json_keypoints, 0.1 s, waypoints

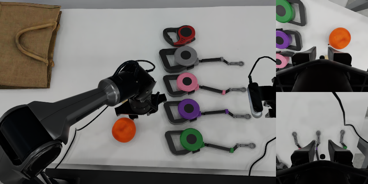R 264 -310 130, 1 1 -100, -100 1 -1, 30. L 238 70 145, -1 2 -100, -33 94 3, 28. Camera 10 15 864, 38 9 -92, 5 -100 -7
{"right": {"points": [263.4, -311.7, 249.9, 288.9, -310.3, 130.1, 239.4, -309.8, 129.8]}, "left": {"points": [240.1, 67.4, 264.8, 230.4, 93.1, 145.5, 246.4, 47.7, 144.1]}}

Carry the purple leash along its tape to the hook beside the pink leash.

{"right": {"points": [251.7, -322.1, 251.3, 273.8, -322.0, 130.7, 223.6, -322.4, 131.9]}, "left": {"points": [233.9, 89.6, 268.6, 224.7, 115.5, 149.3, 240.7, 70.6, 147.9]}}
